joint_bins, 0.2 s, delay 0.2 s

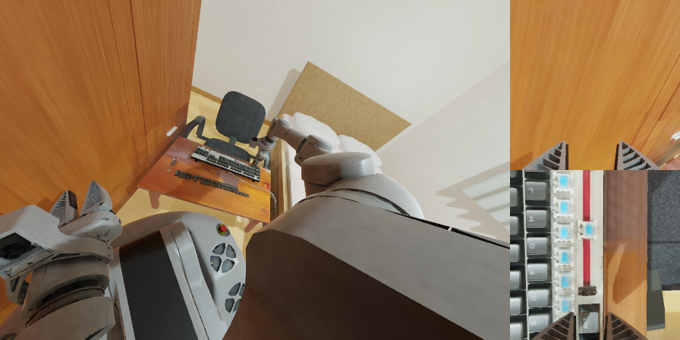R joints -10 -68 -51 -51 -1 -21 67, 437 -657 43, 6 -5 -100, 72 -69 8, 22. L joints 122 -3 40 -155 15 14 18, 341 67 286, 93 -2 -36, 10 -95 30, 35. Base. Head -43 54. Camera 42 -22 688, 37 -64 -67, -56 -73 39

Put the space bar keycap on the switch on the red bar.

123 112 134 97 134 110 133 40 128 128 128 128 128 128 128 76 128 128 128 128 128
